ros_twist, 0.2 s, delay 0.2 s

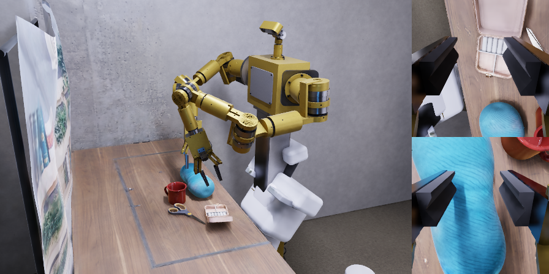R 417 58 134, 10 28 -96, 99 -16 6, 44. L 429 368 205, -34 7 -94, 93 -14 -34, 45. Camera 936 1677 907, -32 -88 -34, -94 34 0

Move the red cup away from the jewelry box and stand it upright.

right_twist: {linear: {x: 0.019, y: 0.029, z: 0.012}, angular: {x: 0.10, y: -0.09, z: -0.12}}
right_gripper: {position: 0.046}
left_twist: {linear: {x: 0.000, y: 0.000, z: 0.000}, angular: {x: 0.00, y: 0.00, z: 0.00}}
left_gripper: {position: 0.046}
